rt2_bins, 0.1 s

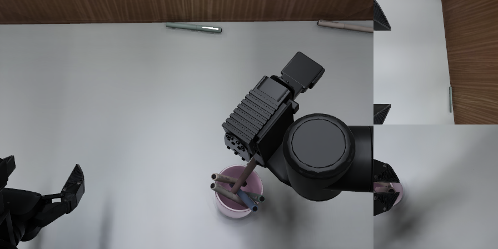R 398 -125 149, 12 -9 -99, -65 -76 -1, 17. L 373 235 204, 80 -9 -60, -13 -99 -2, 108. Camera 167 -25 872, 37 4 -93, 1 -100 -4

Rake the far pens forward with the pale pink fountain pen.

0 132 125 137 128 128 128 255 128 128 128 128 128 128 0
